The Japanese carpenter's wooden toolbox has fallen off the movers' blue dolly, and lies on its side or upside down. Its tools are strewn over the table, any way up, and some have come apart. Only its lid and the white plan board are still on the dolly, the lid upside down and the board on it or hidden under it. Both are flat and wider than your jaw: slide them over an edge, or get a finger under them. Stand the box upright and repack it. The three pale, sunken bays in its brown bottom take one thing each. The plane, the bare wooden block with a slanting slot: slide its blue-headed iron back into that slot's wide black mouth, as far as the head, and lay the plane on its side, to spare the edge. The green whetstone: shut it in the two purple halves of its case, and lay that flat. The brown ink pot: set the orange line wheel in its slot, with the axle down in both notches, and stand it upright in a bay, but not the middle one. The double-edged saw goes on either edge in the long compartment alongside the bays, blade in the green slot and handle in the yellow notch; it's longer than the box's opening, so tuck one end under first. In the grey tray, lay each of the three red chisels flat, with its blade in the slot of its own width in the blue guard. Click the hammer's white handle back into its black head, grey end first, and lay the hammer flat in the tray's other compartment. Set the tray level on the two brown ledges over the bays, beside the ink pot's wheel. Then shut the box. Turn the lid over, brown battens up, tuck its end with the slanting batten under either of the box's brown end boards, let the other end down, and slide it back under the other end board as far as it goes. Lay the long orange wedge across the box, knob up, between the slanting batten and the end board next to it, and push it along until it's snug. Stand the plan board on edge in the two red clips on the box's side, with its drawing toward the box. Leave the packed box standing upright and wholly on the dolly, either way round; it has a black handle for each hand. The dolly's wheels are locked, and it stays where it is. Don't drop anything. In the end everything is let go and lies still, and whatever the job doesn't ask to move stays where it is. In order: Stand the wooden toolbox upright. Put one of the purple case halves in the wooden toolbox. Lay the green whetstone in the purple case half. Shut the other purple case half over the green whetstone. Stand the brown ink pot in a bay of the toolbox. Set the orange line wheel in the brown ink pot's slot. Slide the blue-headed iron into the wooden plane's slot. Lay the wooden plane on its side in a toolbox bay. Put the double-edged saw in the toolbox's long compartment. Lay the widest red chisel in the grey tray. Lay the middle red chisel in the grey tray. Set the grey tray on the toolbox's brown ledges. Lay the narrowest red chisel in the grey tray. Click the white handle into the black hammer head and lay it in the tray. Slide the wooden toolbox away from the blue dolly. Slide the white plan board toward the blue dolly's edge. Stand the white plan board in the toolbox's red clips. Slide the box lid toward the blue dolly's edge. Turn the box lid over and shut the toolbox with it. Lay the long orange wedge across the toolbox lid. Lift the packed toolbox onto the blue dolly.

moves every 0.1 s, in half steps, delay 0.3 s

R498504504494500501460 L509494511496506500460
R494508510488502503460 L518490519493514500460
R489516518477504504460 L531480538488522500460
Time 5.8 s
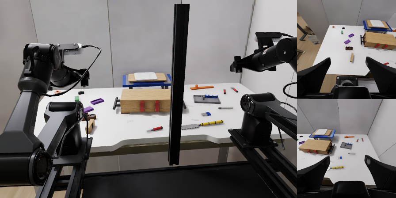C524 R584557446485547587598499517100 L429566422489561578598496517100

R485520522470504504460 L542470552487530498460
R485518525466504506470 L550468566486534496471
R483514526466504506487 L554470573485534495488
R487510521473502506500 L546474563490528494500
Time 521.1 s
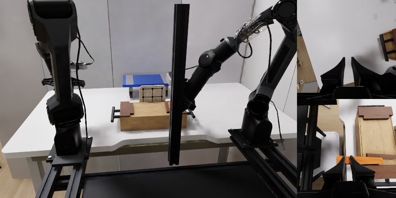C524 R519599432449586494489500599013 L416591454504594534599500486017

R504508500
R502504499
hold
hold
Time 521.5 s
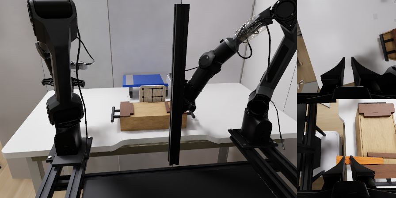C524 R519600431450586494489501599013 L416591454504594534599500486017

R501500513
R500500528
R498500536503500501490
R493496536
R494494538
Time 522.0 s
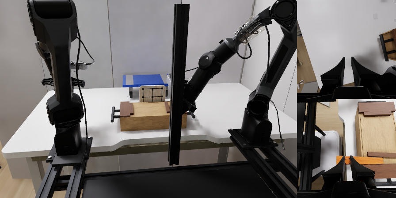C524 R520601433450587494490501599013 L416591454504594534599500486017

R494494538503498501490
R494494538
R494494538
R494496526501500502490
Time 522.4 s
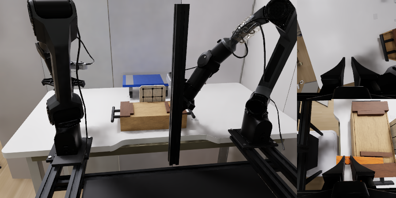C524 R520601439450587496490499599013 L416591454504594534599500486017

R494496522
R496496521
R495496524
R495496524
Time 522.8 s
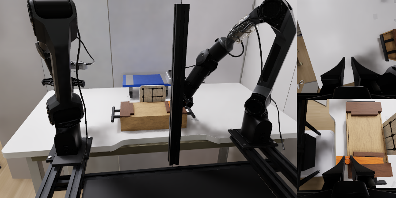C524 R519601444450586497489498599013 L416591454504594534599500486017

R496496521
R496496521503500501490
R496496521
R496496521
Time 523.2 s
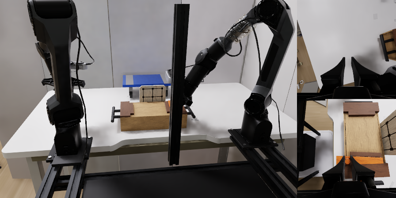C524 R519601446450586496489498599013 L416591454504594534599500486017

R497498518
R498498513
R498498508
R498498508
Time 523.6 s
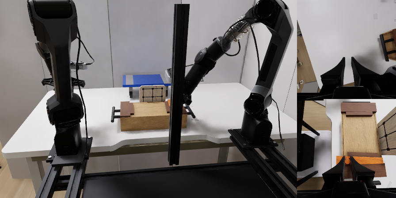C524 R519601449450586497490497599013 L416591454504594534599500486017

R498498508
R498498508
R499498505
R499498505
R499498505
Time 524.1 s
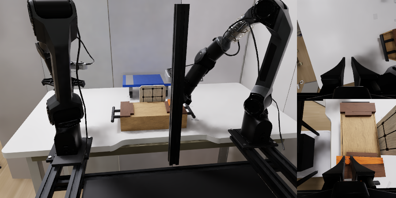C524 R519601449449586497490498599013 L416591454504594534599500486017

R498498504
hold
R499498503
hold
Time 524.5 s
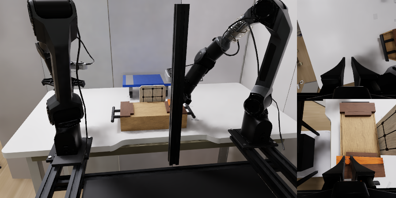C524 R519601449449586497489498599013 L416591454504594534599500486017

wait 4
R498500504496500500490
R499502505490500499490
R500502504490500499490
hold
R499502505
R498500508
R499500510
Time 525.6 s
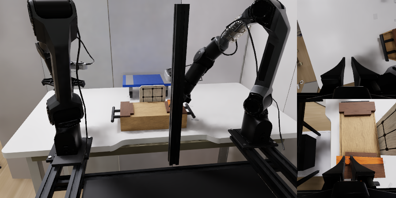C524 R518601451450586494489501599013 L416591454504594534599500486017

R500500507
R500500504
hold
hold
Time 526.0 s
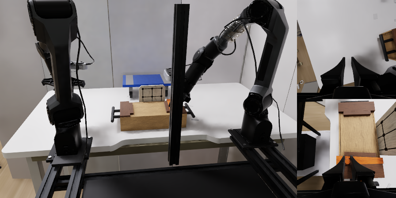C524 R518601452450586493488501599013 L416591454504594534599500486017

hold
R501500502498500501514
R501498502498500501506
hold
R499500494
R499494494
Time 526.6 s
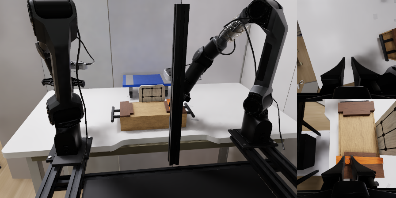C524 R518601453450586493488501599019 L416591454504594534599500486017

R497490495
R499484494
R497480495
R497470495
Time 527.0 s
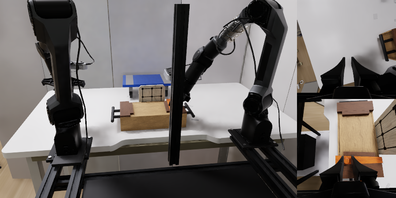C524 R518601453450586493489502599019 L416591454504594534599500486017

R497462495
R498448497
R499440494
R503458489
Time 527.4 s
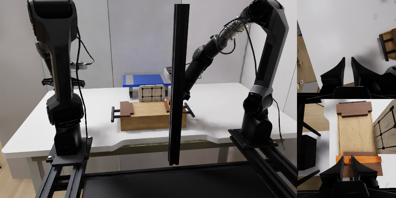C524 R518599453450586493490503599019 L416591454504594534599500486017

R505480485499494498500
R505494485499494498500
R505496485
R504496486
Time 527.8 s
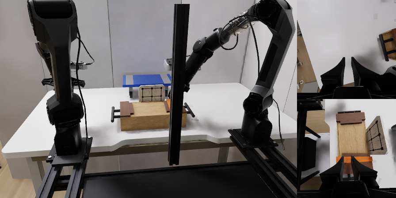C524 R517591455449586495491501600019 L416591454504594534599500486017

R504496486
R504498486
R503500489
R501502495
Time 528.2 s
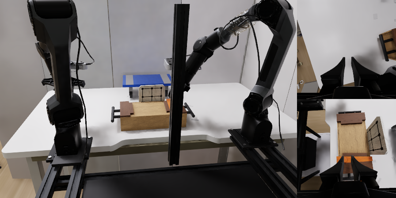C524 R518591454449586495490501600019 L416591454504594534599500486017

R502502496
R502502496
R501502497
hold
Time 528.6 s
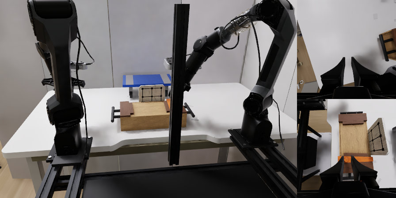C524 R518590453449586494489501599019 L416591454504594534599500486017

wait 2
R505504501499508498504 L509500499500498500507
R509506504499516498500 L516502500501498502507
R512508509499526498500 L527506498503496501500
R514506513500534500500 L531508498504494502500
R516506519501542502500 L534508499505490501500
R519506521503548501500 L538506501506490503500
R520508523503552501500 L540506502506490503500
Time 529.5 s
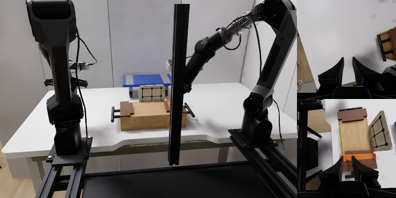C524 R520592452451587496497503600022 L420592453505594533599499487023

R520508523503552501500 L540508502508488502500
R520506523501552502500 L540508502508488502500
R519504521501552502500 L541506504508488502500
R519504521501554502500 L541506504508490502500
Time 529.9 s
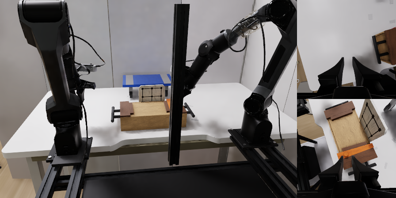C524 R524594454453588508523504597022 L427594453503594534600500491023

R519504521501554502500 L541506504510490501500
R519504521501552502500 L543506503509490499500
R518506519501552502500 L544506504509488499500
R518506519502550503500 L546506503509490499500
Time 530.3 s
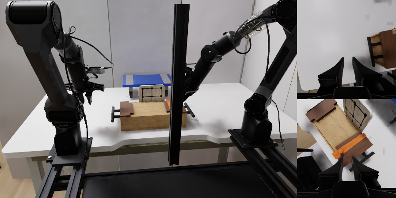C524 R528596456459589520551504586022 L434596452501593536600501497023

R519506517501552502500 L546510503509490499500
R522508515500550500500 L545512502507490500500
R524512514499552498500 L545512502506490499500
R527514514499552498500 L547510501506490499500
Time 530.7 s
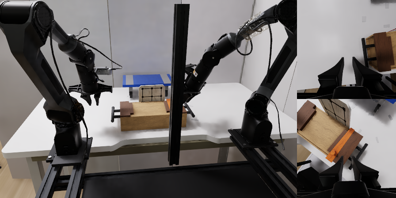C524 R532597459468589532574503567022 L442597452498592538600502502023

R526516513498548497500 L544510500506492499500
R519512510499534498500 L532506503504494500500
R514510508499528498500 L524504502504494500500
R511508507499524498500 L523504503
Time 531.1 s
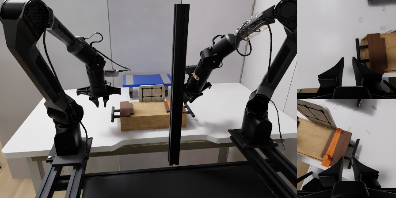C524 R536598461478589540590503543022 L449599452495591541600502507023

R511508507499522498500 L523502503503496501500
R507506508501520497500 L520502502
R505504509501518497500 L517502502503496501500
R505502509501518497500 L517502502
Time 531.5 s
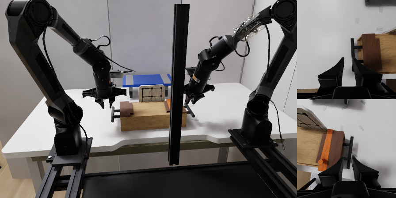C524 R540599461485589542596503527022 L454600452495590542599501510023

R503502510500518500500 L517502502
R501500509500514500500 L513500502503498501500
R495500507500508500500 L506500503
R494498506 L502498503
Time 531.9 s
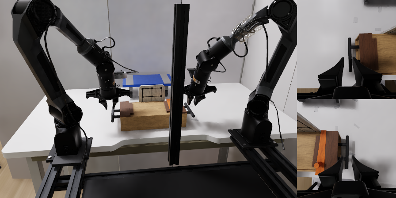C524 R542600461491590543599501517022 L457601452494590543599501512023

R494498506
R494498506
R492498507
R493500504
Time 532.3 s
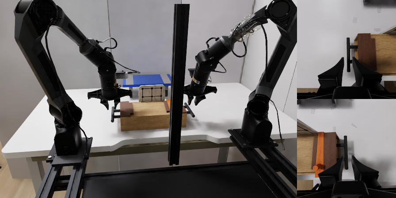C524 R542601462493590543599501512022 L458601452494590543599500514023

R498500504
hold
hold
hold
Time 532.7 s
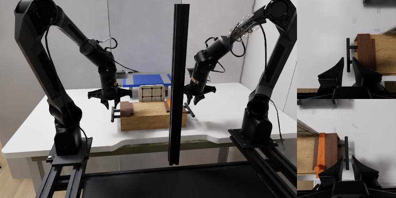C524 R541600462493590543599501512022 L458601452494590544599501513023

R500516512 L499516510
R499530522 L497530518
R497526518 L498526517
R493528516 L502528515
R495530515 L501530513
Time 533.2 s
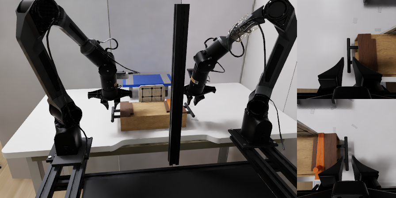C524 R542602463495590543599500512022 L457602453492590543599503513023

R496532514 L500532512501498497500
R500524507 L499524505
R500520504 L499520503
R501520502 L499520503
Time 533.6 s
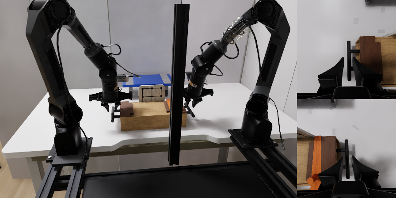C524 R541606467494590544599501512022 L457606456491589544599503513023

R501522502 L499520503
R501522502 L498522501
R503522501 L498522501
R505526501 L497524499
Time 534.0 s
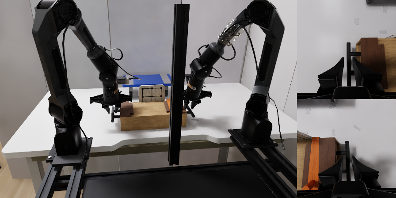C524 R540609469494589544599501512022 L457609458491589545599503514023

R508522498 L497522495
R509520495 L495516491
R508516491 L499508491
R504510491 L499508491
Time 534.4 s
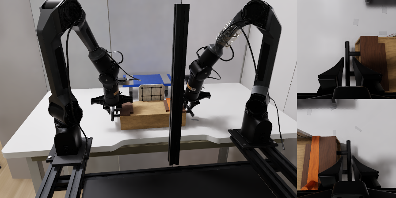C524 R539610470493589545599502512022 L458611460492588546599502514023

R502508492 L499508491
R502508492 L499508491
R502506492 L499504494
R501504495 L500502496
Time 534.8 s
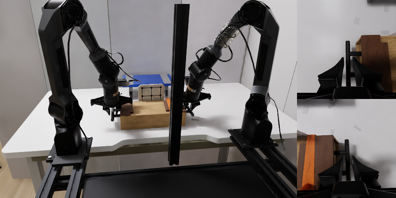C524 R540611470494589545599501512022 L457611460492589545599502514023

hold
hold
R500500500502500499495 L500500500500500500495
R500500500502500499495 L500500500500500500495
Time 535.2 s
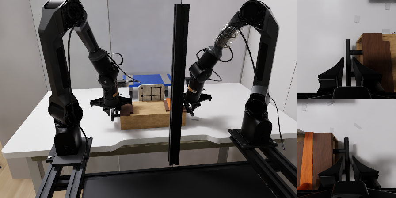C524 R540612470494590543599501512022 L457612459493589544599501514023

R501500502502500499494 L500500500500500500494
R503500501502500499494 L498500501500500500494
R503500501502500499494 L498500501500500500494
R502500499502500499495 L498500501500500500495
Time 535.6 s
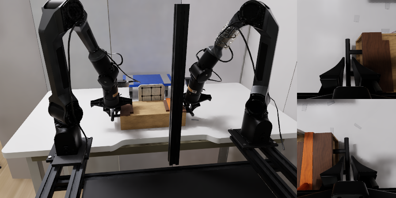C524 R540612470493590544599502512017 L458612459493589544599501514018

R503500501499500498495 L500500500500500500495
R503500501499502498495 L500500500500500500495
R503500501500502500495 L500500500500500500495
R503500501500502500507 L500500500500500500495
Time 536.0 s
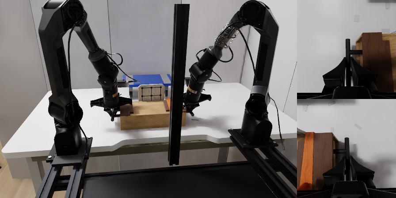C524 R540612470493589544599502513012 L458612459493589544599501514012

L500500500500500500507
hold
hold
hold
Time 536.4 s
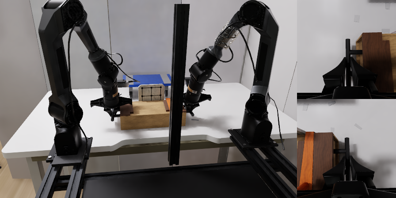C524 R540612470493589544599501513012 L458612459493589544599501514012

R500500500500502500490 L500500500500500500490
hold
R502468511 L499468510
R500438521 L499438522
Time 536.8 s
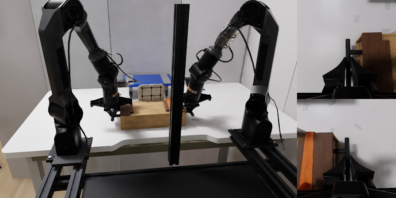C524 R540612470493589544599501513012 L458612459493589544599501514012

R499412531 L497412532
R500396539 L498394540
R499392542 L496390541504500502490
R498394540 L496392541
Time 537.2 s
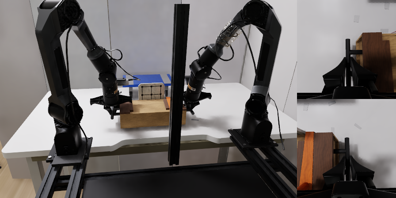C524 R540609470494591542599501513012 L457609459494591542599501513012

R497402555 L496404553
R497410567505500501490 L495416568
R494432582508500502490 L496438581506500499490
R495454591508500502490 L495460591506500499490
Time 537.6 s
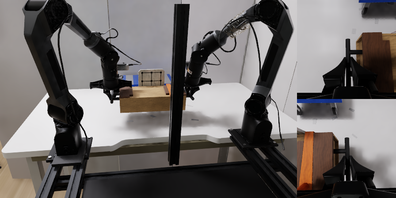C524 R540595475495591541599500512012 L457594465493591542599502513012

R494470573508498502490 L494476570
R494474577508498502490 L495480572
R493474587509498504490 L494480582
R494472577509498504490 L494476570506500499490
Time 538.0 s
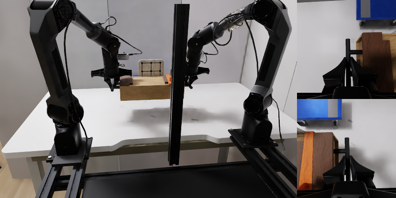C524 R539588486495591541599500511012 L457588476493591541599502512012

R493470583511500503490 L493474576508500498490
R493468592511500503490 L494474585509500499490
R494468577512500505490 L495472572509500499490
R496466581512498505490 L498470575509500499490
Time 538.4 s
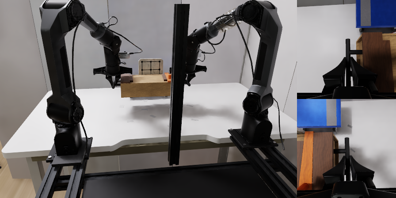C524 R539589495496592540599500511012 L456589486493591540599503512012

R496466588511500503490 L497470583508500498490
R496466576512500505490 L494470570508500498490
R494464577512500505490 L495468572509500499490
R496464576512500505490 L496466569509500499490
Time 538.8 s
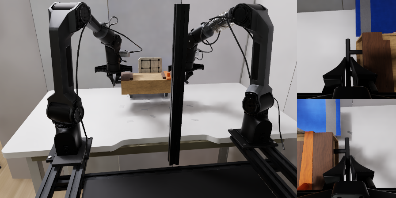C524 R539590505496592539599500510012 L456589497493591540599503511012

R498460580512500505490 L495464572509500499490
R497462559513500502490 L498464552511500498490
R498462552513500502490 L498464545511500498490
R499462549512500505490 L497464543511500498490
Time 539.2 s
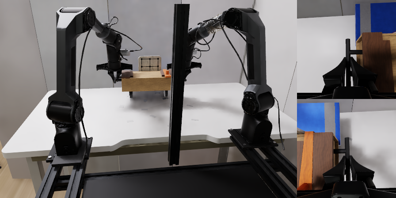C524 R538590515496592539600500510012 L455590507493592539599503511012

R500462551512500505490 L498462545511500498490
R500462548512500505490 L499462542511500498490
R498462545514500504490 L499464538511500498490
R499464542514500504490 L498464536511500498490
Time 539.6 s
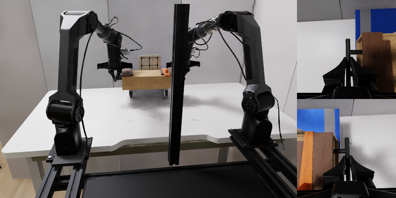C524 R538590520497592539600499510012 L455590512493592539599503511012

R498464540514500504490 L498462536511500498490
R499462542514500504490 L499462535511500498490
R499462538512500505490 L498462529511500498490
R500462532512498505490 L500462523509500499490
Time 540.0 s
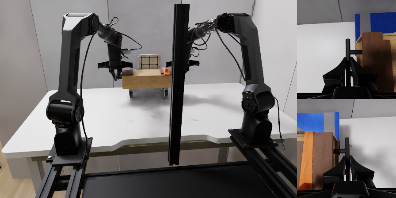C524 R538591524497592539600500509012 L455590516493592540599503510012

R500462528514498504490 L499462519509500499490
R499464526514500504490 L500464516511498498490
R499464526514500504490 L500464516510498497490
R499462526514498504490 L500464516511500498490
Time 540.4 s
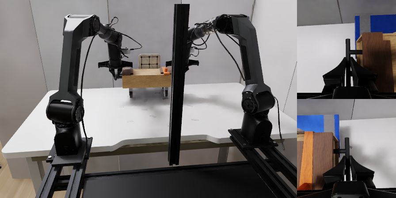C524 R537591526497592538600500509012 L454590518493592539599503510012

R500466523513498502490 L500466516511500498490
R500470521511500503490 L500472512508500498490
R499476514508500502490 L500478507506500499490
R499482510508500502490 L500482504
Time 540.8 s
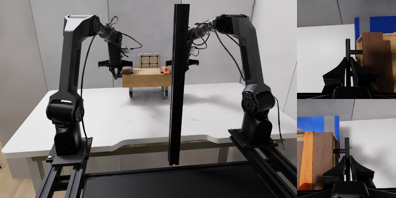C524 R538590526496592539600500509012 L454589519493591540599503510012

R500486507 L502488503
R501490506 L501492502
R500496504
hold
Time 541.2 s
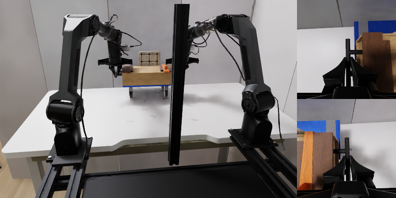C524 R537587528495591542600500510012 L454587520494590542599502511012

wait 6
R498502517 L498504517
R497504534 L497506534
R496504549 L496508549
R495510551 L494512550
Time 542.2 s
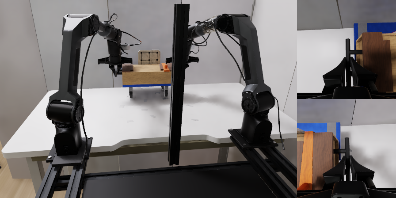C524 R537586529495590543599501510012 L454586521494590543599501511012

R497512532 L495514528
R497514523493500500490 L496516521493498500490
R497512523493500500490 L496516521493498500490
R497510523495500499490 L497514523
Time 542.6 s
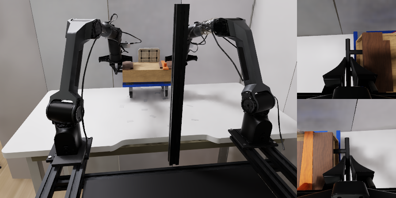C524 R537586537495589546600501510012 L454585529494589546599502510012

R497510515 L497514515
R497514511493500500490 L496516509
R496516509493500500490 L498518508
R498516508494500501490 L496520509
